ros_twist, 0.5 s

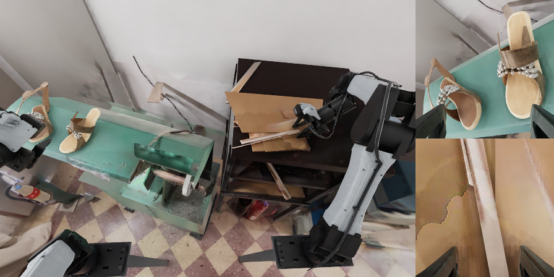R 399 -380 342, -3 57 -82, 100 0 -4, 48. L 272 427 527, 86 -1 -51, -36 -72 -60, 68. Camera -22 -4 934, 55 -3 -83, -4 -100 2

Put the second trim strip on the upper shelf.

right_twist: {linear: {x: -0.002, y: 0.002, z: -0.017}, angular: {x: 0.01, y: -0.01, z: -0.01}}
right_gripper: {position: 0.048}
left_twist: {linear: {x: 0.000, y: 0.000, z: 0.000}, angular: {x: 0.00, y: 0.00, z: 0.00}}
left_gripper: {position: 0.068}
